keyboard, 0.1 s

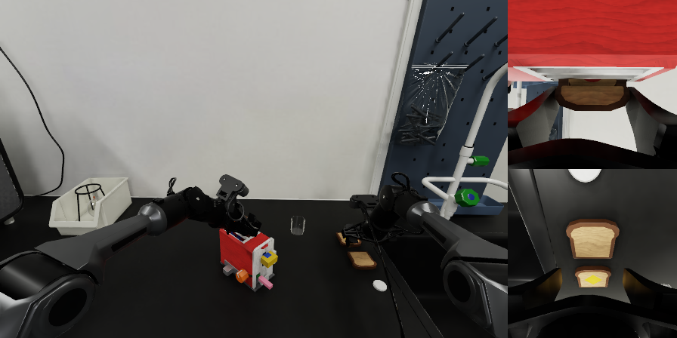R 321 471 569, -2 91 42, -100 0 -5, 78. L -16 388 557, 60 53 61, -72 0 70, 67. Camera 531, 0 39 92, 100 0 0

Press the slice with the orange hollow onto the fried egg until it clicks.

L> r2 x41
